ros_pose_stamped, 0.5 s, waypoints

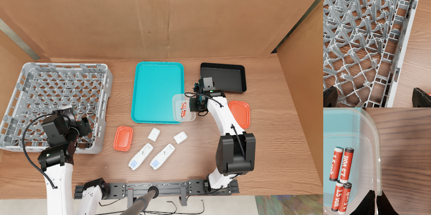R 387 -208 95, 22 16 -96, 0 -99 -16, 1. L 286 325 227, 65 16 -74, 23 -97 -1, 72. Camera 54 -33 945, 37 0 -93, -4 -100 -1
right_pose: {position: {x: 0.3869, y: -0.2082, z: 0.0954}, orientation: {x: -0.990, y: 0.007, z: -0.113, w: 0.080}}
right_gripper: {position: 0.0011}
left_pose: {position: {x: 0.2861, y: 0.3248, z: 0.2271}, orientation: {x: -0.926, y: -0.109, z: -0.359, w: 0.046}}
left_gripper: {position: 0.0716}

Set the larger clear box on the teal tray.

right_pose: {position: {x: 0.4164, y: -0.1521, z: 0.0917}, orientation: {x: -0.988, y: 0.044, z: -0.123, w: 0.083}}
right_gripper: {position: 0.0000}
left_pose: {position: {x: 0.2859, y: 0.3243, z: 0.2267}, orientation: {x: -0.926, y: -0.108, z: -0.358, w: 0.046}}
left_gripper: {position: 0.0721}
